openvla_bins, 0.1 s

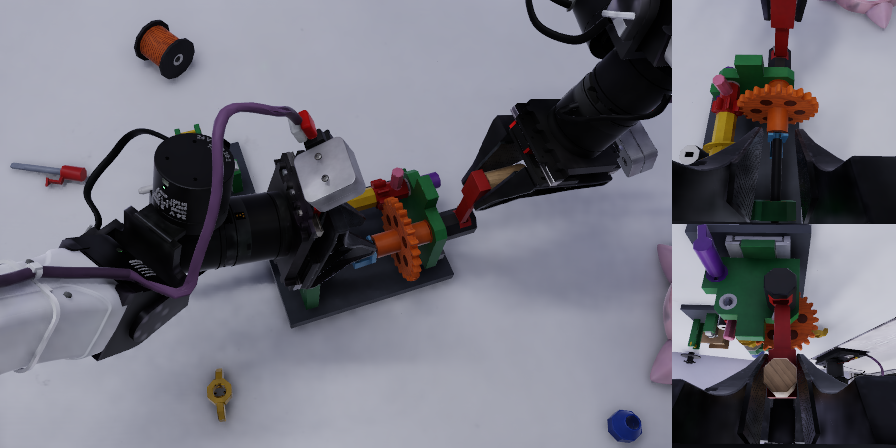R 143 -34 651, -40 49 77, 32 87 -39, 22. L 23 7 644, 90 -13 41, 33 83 -45, 26. Camera 706, 5 -47 -88

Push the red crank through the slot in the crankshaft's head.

128 128 128 128 128 128 0 128 128 128 128 128 128 74
